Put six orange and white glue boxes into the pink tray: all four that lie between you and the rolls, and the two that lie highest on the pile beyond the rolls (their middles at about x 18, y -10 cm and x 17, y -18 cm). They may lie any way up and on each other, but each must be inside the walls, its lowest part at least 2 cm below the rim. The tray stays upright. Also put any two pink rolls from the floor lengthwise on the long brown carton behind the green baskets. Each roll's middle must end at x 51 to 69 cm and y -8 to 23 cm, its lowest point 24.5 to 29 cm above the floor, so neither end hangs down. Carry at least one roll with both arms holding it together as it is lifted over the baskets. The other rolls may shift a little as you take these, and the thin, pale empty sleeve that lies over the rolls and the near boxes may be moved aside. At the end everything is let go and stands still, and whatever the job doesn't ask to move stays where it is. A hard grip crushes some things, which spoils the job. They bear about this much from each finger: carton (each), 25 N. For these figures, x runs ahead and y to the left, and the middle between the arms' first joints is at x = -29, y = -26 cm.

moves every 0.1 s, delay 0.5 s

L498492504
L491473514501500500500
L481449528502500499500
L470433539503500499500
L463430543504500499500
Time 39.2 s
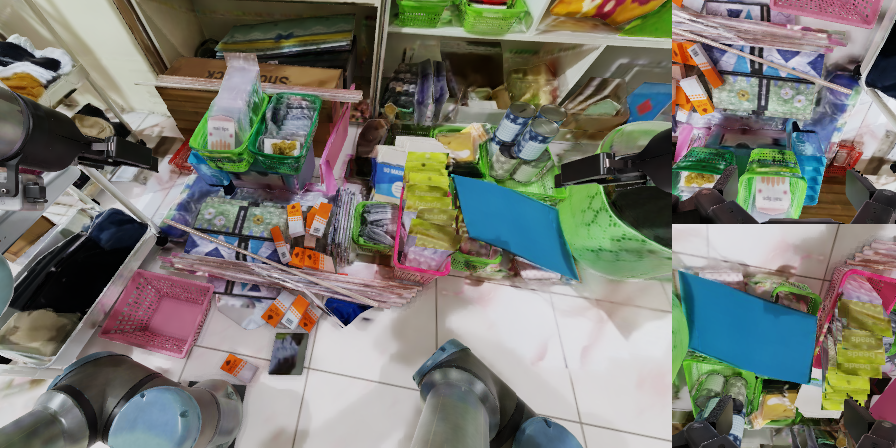C559 R595590321501588547400499503088 L413586331503587549400500506087

L463440539504500500500
L472461526503500500500
L486482512
L496496503
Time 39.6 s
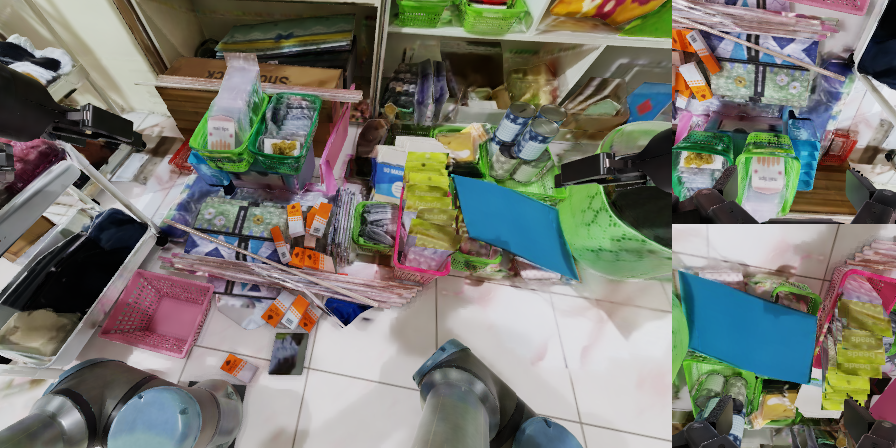C559 R595590321501588547400499503088 L409574338503586551400500506087

hold
hold
hold
R496502500499499500500
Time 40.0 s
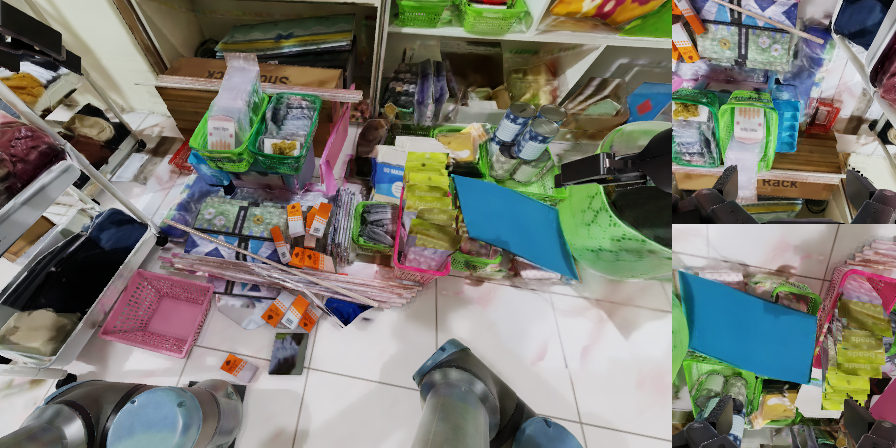C559 R595590321501588547400499503088 L397555350503584555400500506087

R484506499497497501500
R467513496494493502500
R451520492492490502500
R439525487489487502500
R431528480487485501500
R428529471485482500500
R429530463485481497500
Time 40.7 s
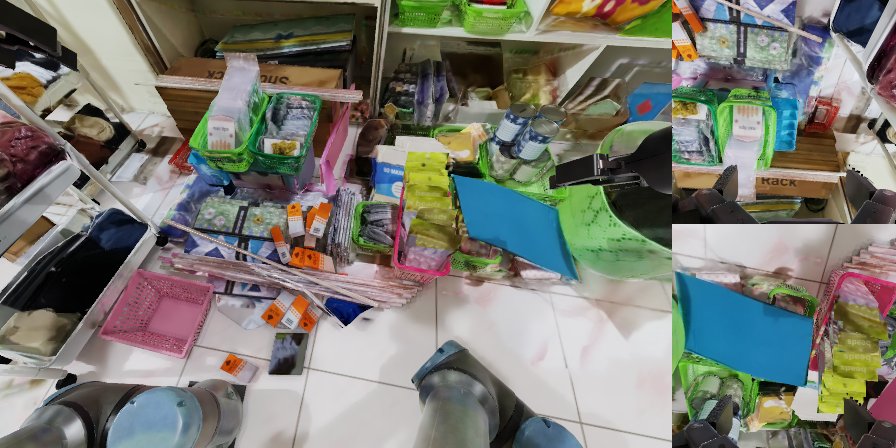C559 R592591321499589545400499501088 L397554351503584555400500506087

R434528457485481496500
R441526453486481494500
R451523452487482493500
R460520455490483492500
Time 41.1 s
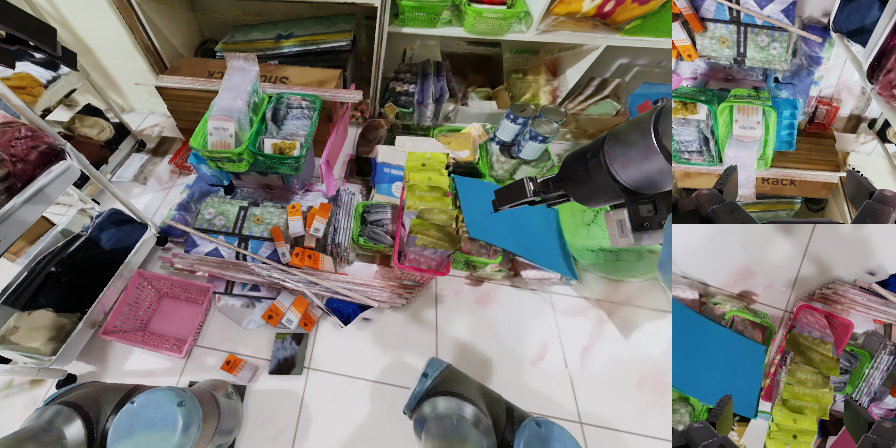C559 R570600315491595531401496484088 L397554351504584555400500506087

R470516461492486493500
R480512469494489494500
R489507480496494496500
R496504491499497498500
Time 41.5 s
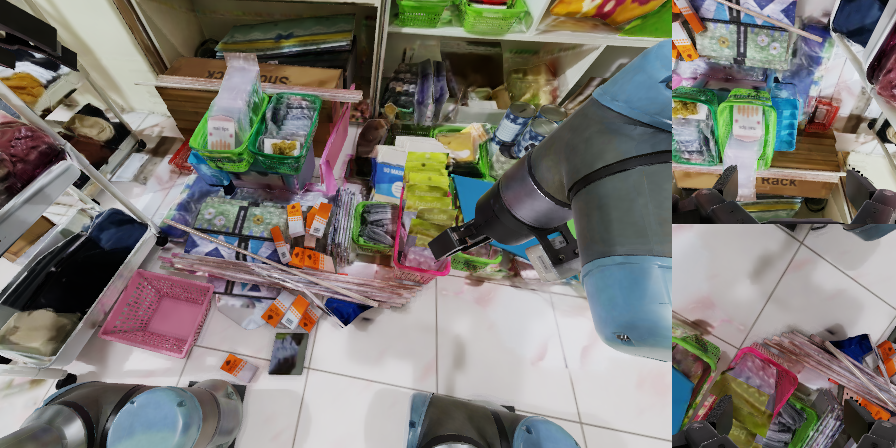C559 R546609300491599511408496462088 L397554351504584555400500506087

R499501498
hold
hold
hold
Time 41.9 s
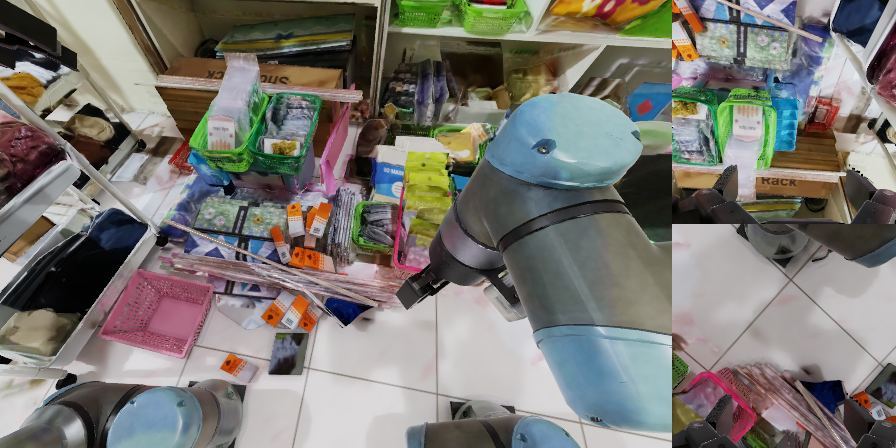C559 R536614287498600501415499448088 L397554351504584555400500506087

R496504505
R484514516500497500500
R466531529500494500500
R447549534499491500500
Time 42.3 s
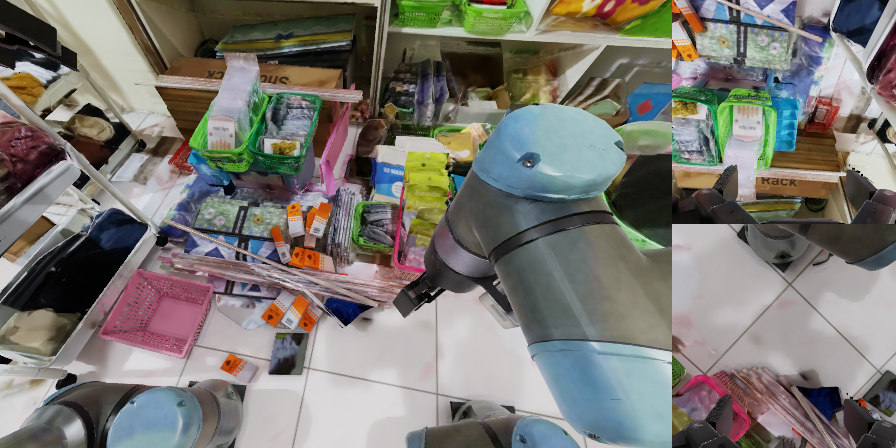C559 R535615285500600500416500445088 L397554351504584555400500506087

R431564531499490500500
R421574520499489500500
R419578506500489500500
R426575493500490500500
R441563486500492500500
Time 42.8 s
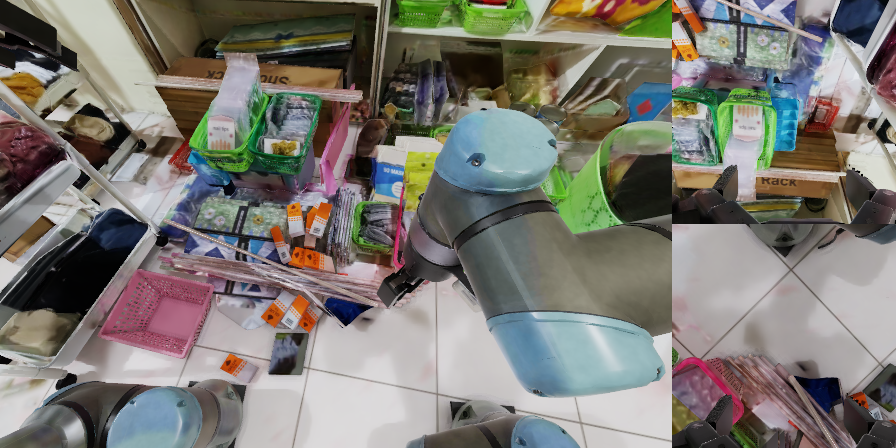C559 R528622292500600501419500441088 L397554351504584555400500506087

R463542487500495500500
R484519493
R497505498
hold
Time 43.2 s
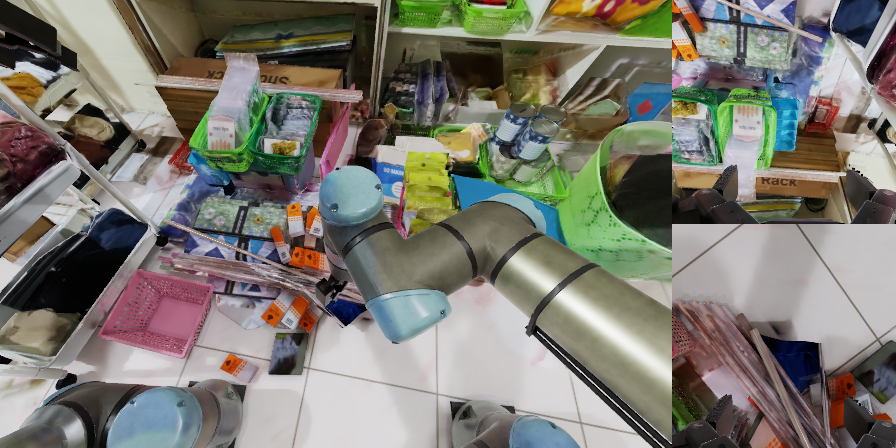C559 R503645299500600500427500432088 L397554351504584555400500506087

hold
hold
R500506499499499500460
R500510499499498500460
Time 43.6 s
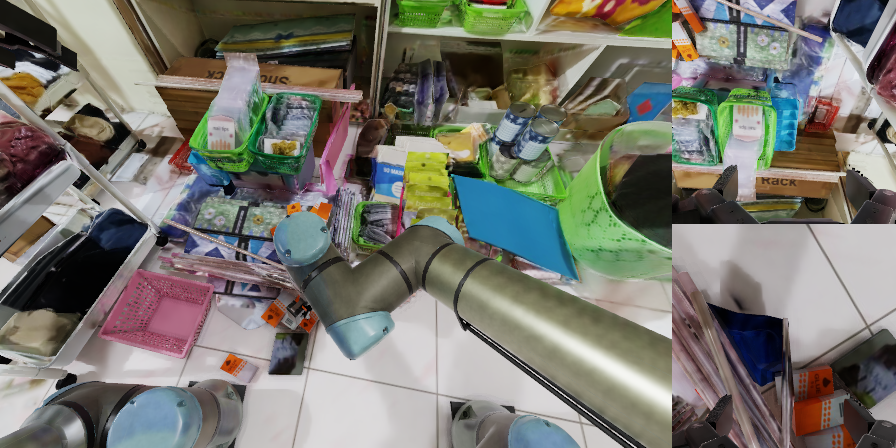C559 R487662294500600500432500427088 L397554351504584555400500506087

R499515499500498500460
R499516500500498500460
R499517500500499500472
R500513499500499500479
R500512499500499500494
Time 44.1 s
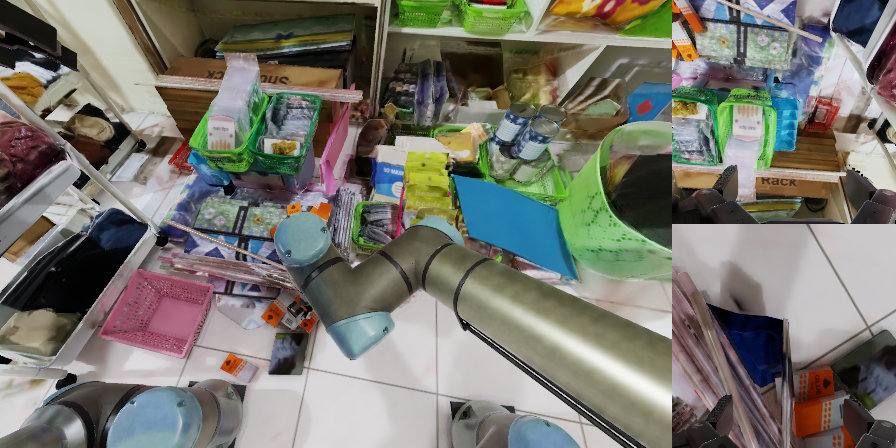C559 R487663294500600500432500426079 L397554351504584555400500506087

R500512500
R499511500
R500509500
R500505499500500500476
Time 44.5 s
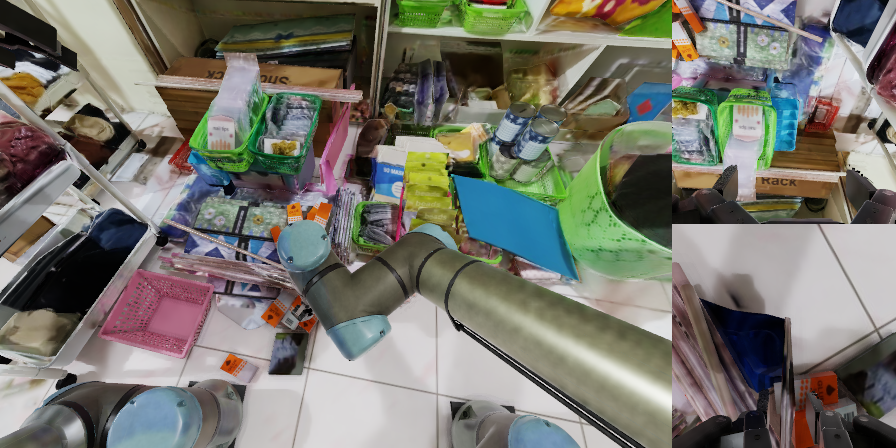C559 R487668294500600500434500425029 L397554351504584555400500506087

R500503499500500500476
R499500500500500500477
R499500500500500500490
R499500500500500500490
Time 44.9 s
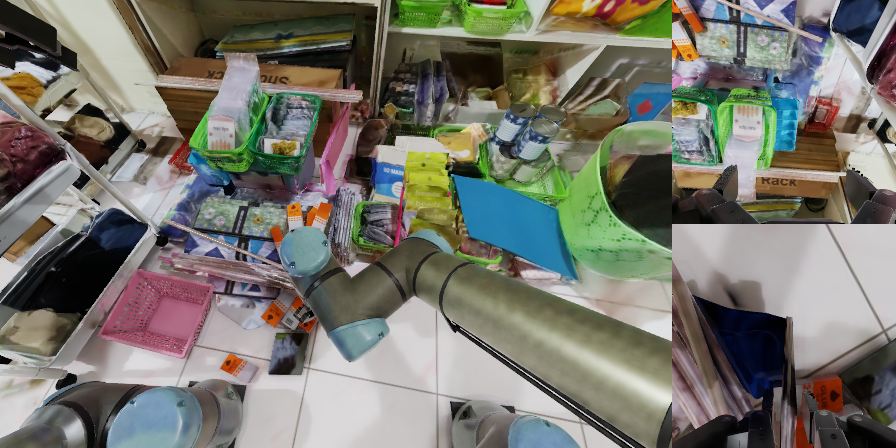C559 R487672294500600500435500424026 L397554351504584555400500506087

R499500500500500500490
hold
hold
hold
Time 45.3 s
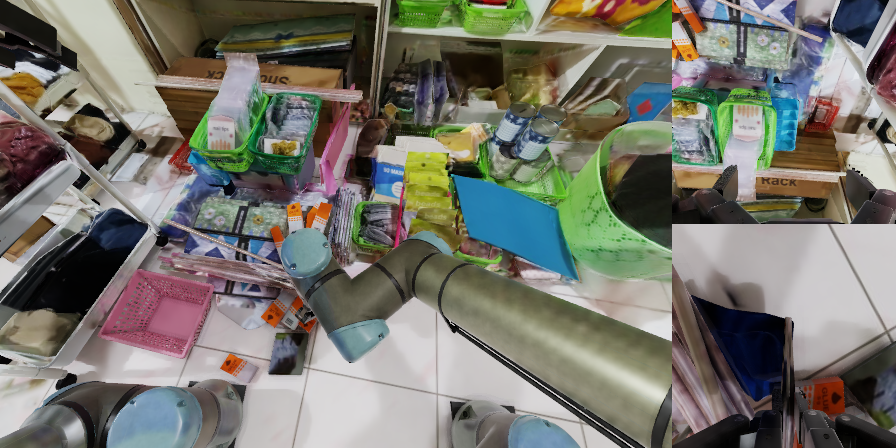C559 R487673294500600500435500424012 L397554351504584555400500506087

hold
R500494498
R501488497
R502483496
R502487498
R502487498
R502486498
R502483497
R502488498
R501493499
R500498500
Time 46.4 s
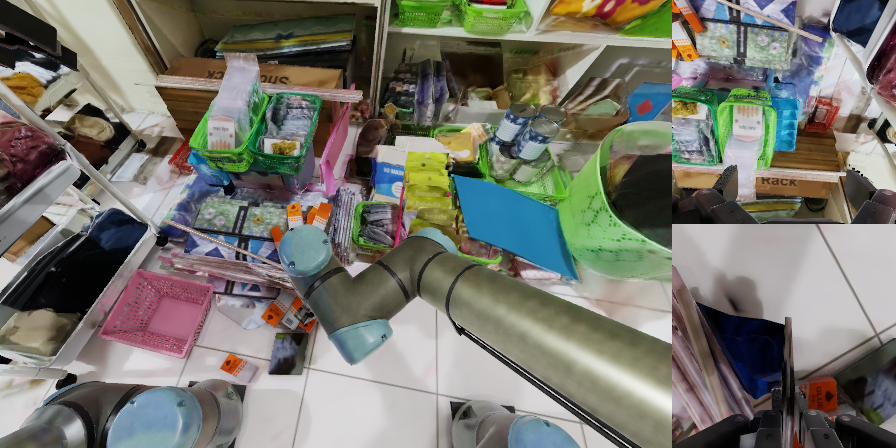C559 R488669293500600500435500424012 L397554351504584555400500506087

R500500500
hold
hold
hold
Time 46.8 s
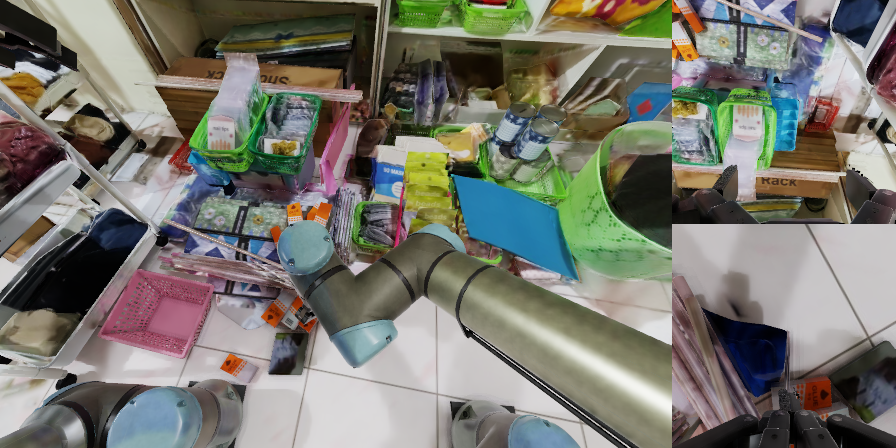C559 R488664292500600500435500424002 L397554351504584555400500506087

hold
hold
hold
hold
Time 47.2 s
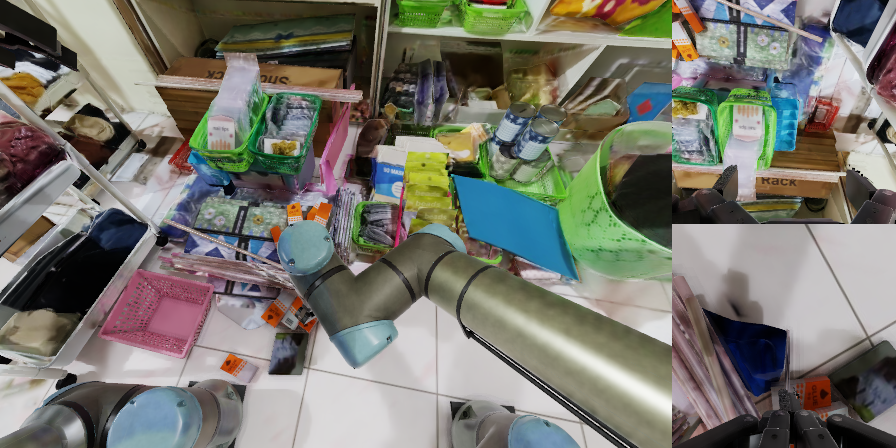C559 R488664292500600500435500424002 L397554351504584555400500506087

hold
hold
R500499500500500500524
R500500500500500500524
R500500500500500500524
R500500500500500500511
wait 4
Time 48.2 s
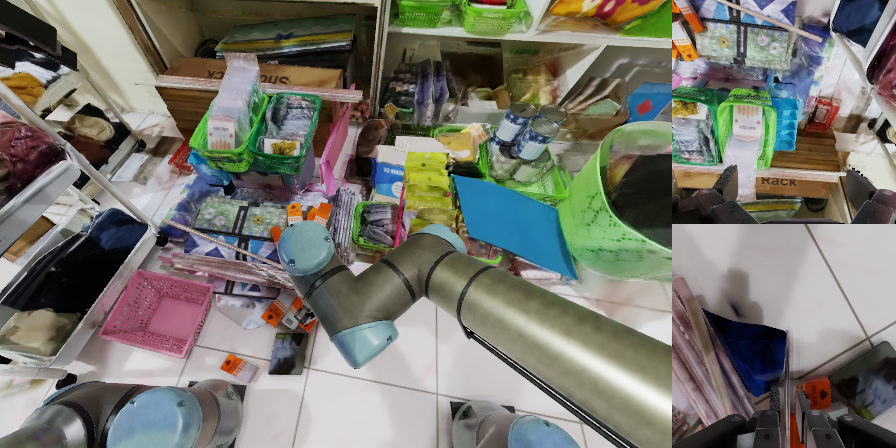C559 R488664292500600500435500424015 L397554351504584555400500506087

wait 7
R498505502
R495511504
R493515505
R494514503
R496514502
R497515501
R499516501
R499515500
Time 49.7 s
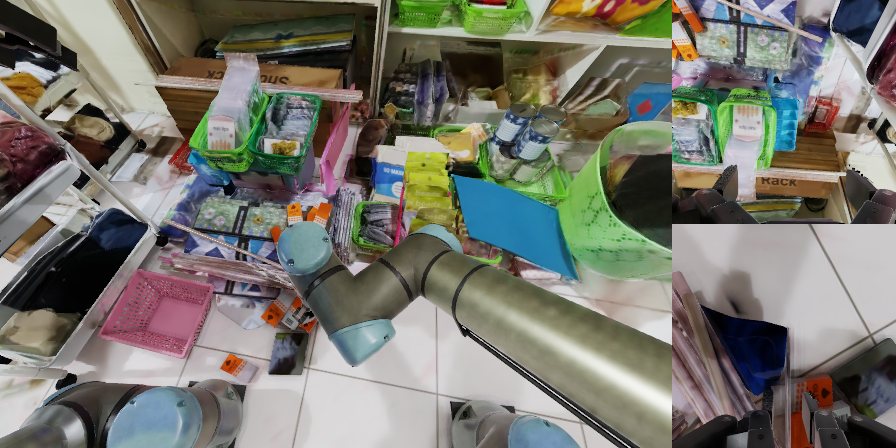C559 R488665292500600500434500424026 L397554351504584555400500506087

R500513500
R500510500
R501507499499500500474
R502506497499500499474
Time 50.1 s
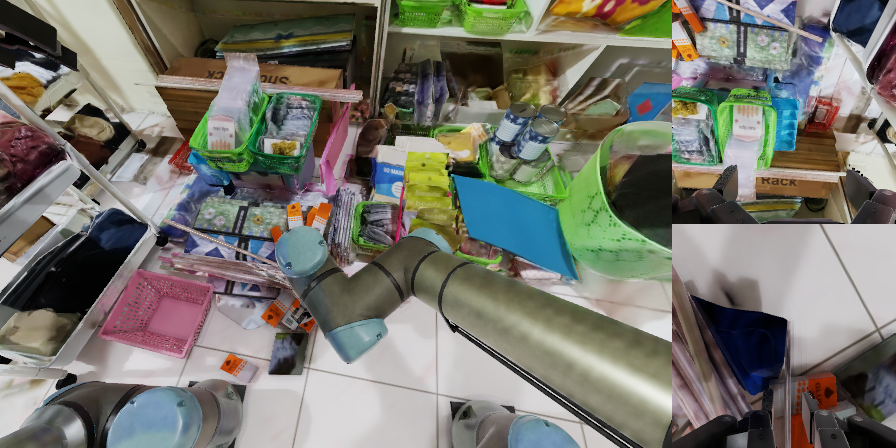C559 R486671294500600500434500424026 L397554351504584555400500506087

R502505497499500499474
R499504496498500500489
R500500500500500500500
R500500500500500500500
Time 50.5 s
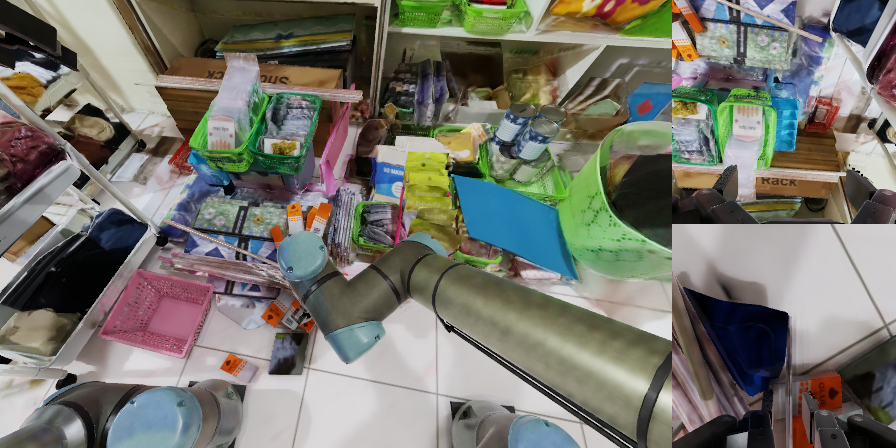C559 R485674294499600501434500424026 L397554351504584555400500506087

R500497498
R499499499
R500498498
R500494497
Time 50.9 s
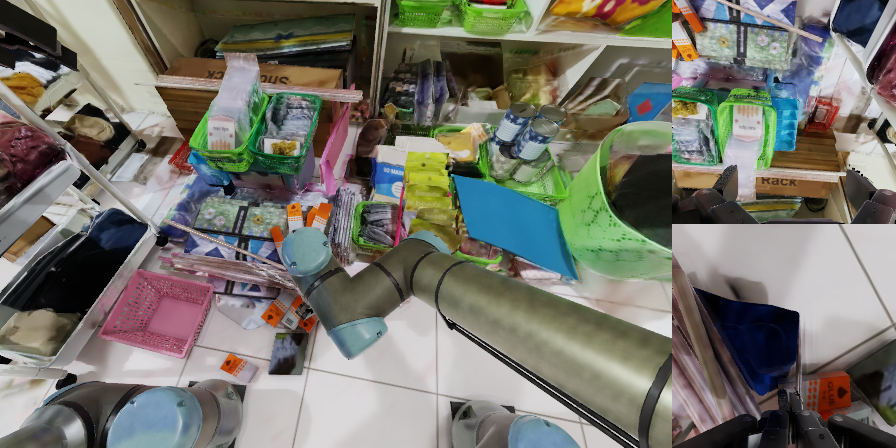C559 R487674296499600501434500425003 L397554351504584555400500506087

R500495498
R500495498
R500494498
R499497499
R500496499
R500495498
R500495498
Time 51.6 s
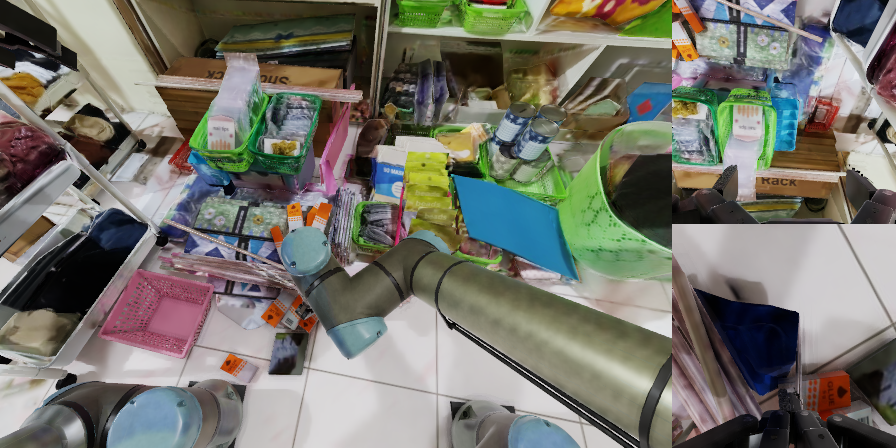C559 R487674296500600501434501425003 L397554351504584555400500506087

R500495498
R501494497
R500495498
R500495498
R501494497
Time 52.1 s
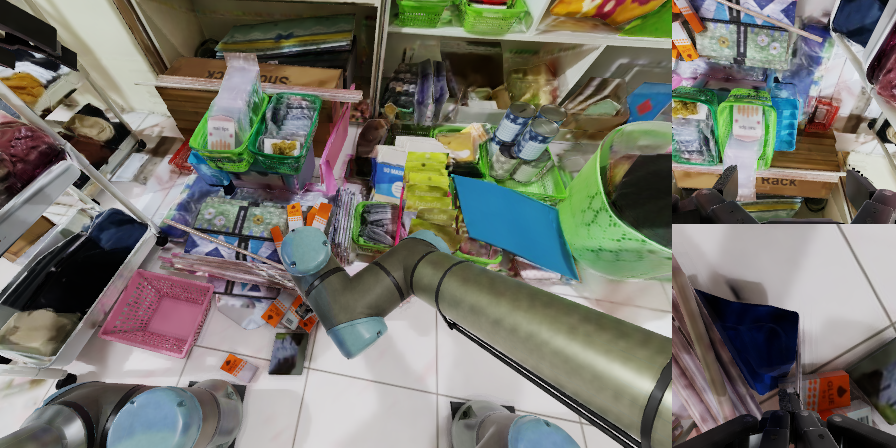C559 R487674296500600501434501425003 L397554351504584555400500506087

R501495498
R502493497
R502493497
R501495498
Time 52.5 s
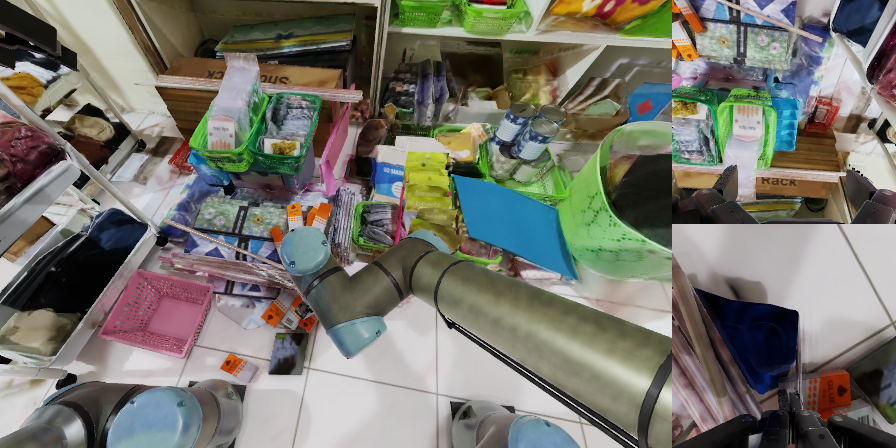C559 R487674296500600501433501425003 L397554351504584555400500506087

R502494497
R502493497
R502493497
R502493496
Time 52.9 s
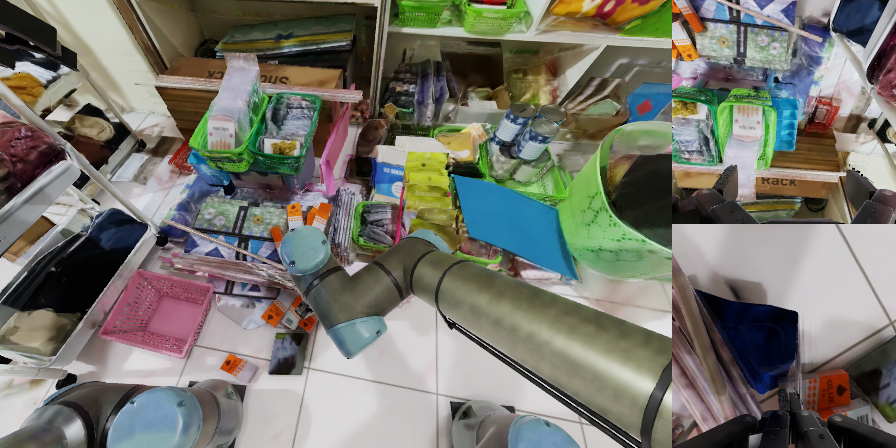C559 R487673296500600501433501426003 L397554351504584555400500506087

R502493496
R500495497
R502494496
R503491495500497501498
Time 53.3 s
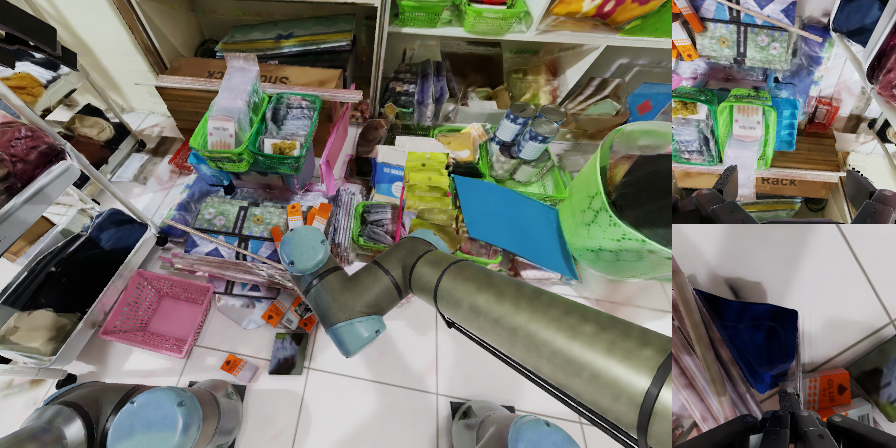C559 R487674297500600501433501426002 L397554351504584555400500506087

R503492495500497501498
R503491495500497501498
R503492495500497501498
R504490494500496501498
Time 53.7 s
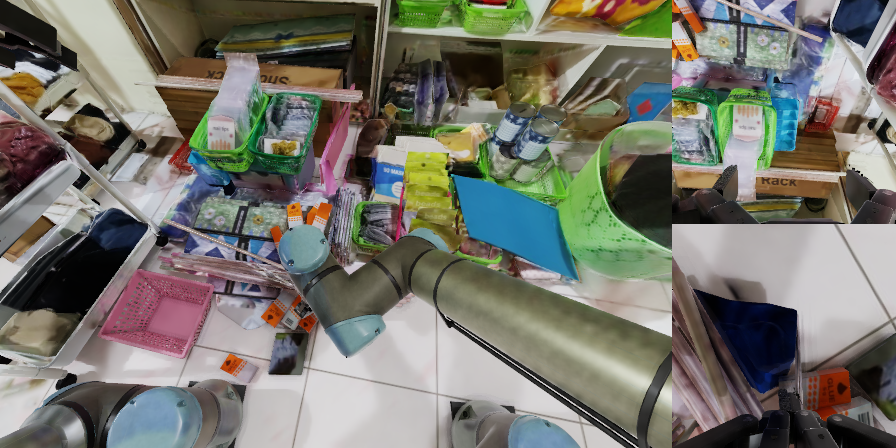C559 R486673297500600501432501427002 L397554351504584555400500506087

R504490494500496501498
R505490493500495501498
R505488493500495501499
R505490494500496501498
R506485490500495501500
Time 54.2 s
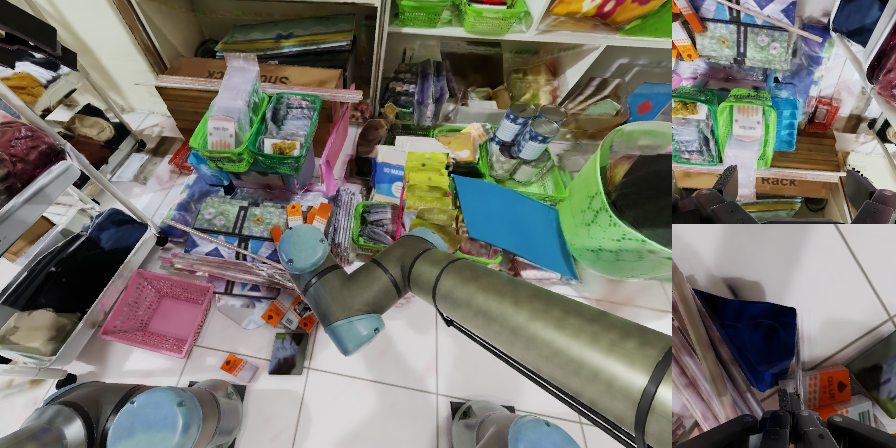C559 R486673297500600501431501427002 L397554351504584555400500506087

R505490492500496501500
R506487491500495501500
R507489491500496500500
R507488491500496501500
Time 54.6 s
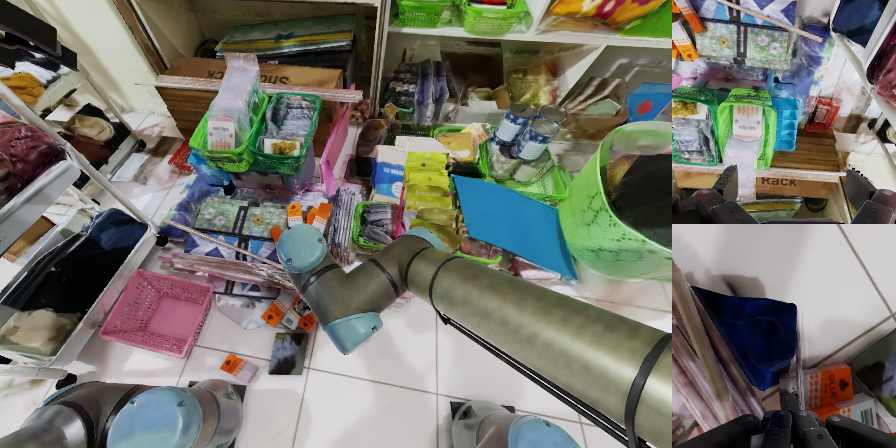C559 R486673297500600501431501428000 L397554351504584555400500506087

hold
hold
hold
hold
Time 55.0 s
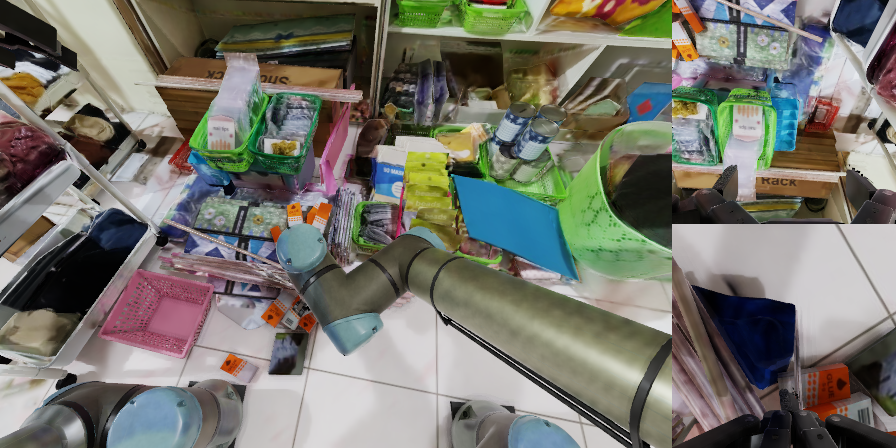C559 R486672296500600501433501426000 L397554351504584555400500506087

R499496500500500500526
R499492499500500500526
R497488497500499500525
R496488494500499500512
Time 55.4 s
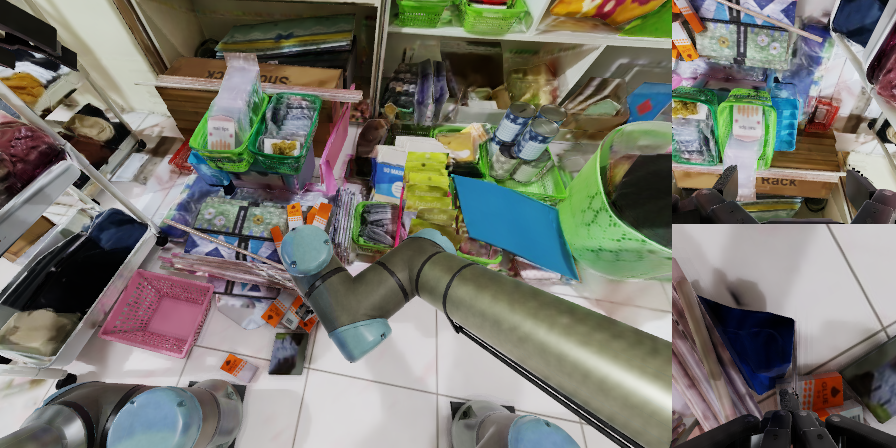C559 R487670295499600501434500425000 L397554351504584555400500506087

R494489491
R494489489
R494489489499499500500
R494490490
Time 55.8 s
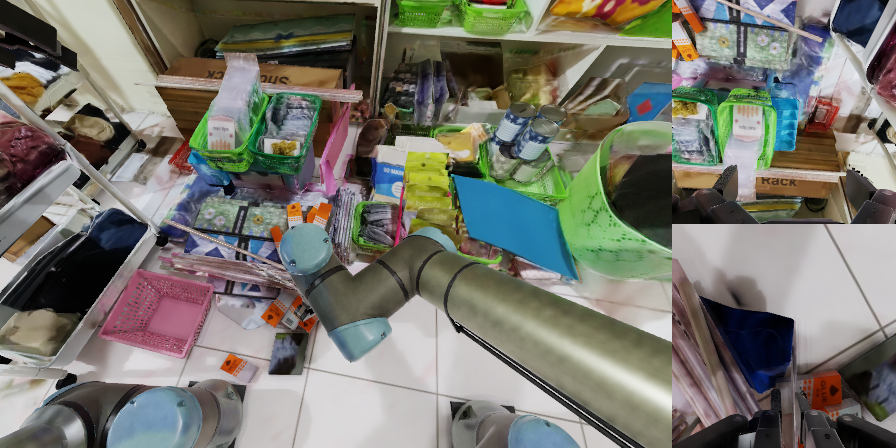C559 R487669295499600501434500425020 L397554351504584555400500506087

R496494494
R498497497
hold
hold
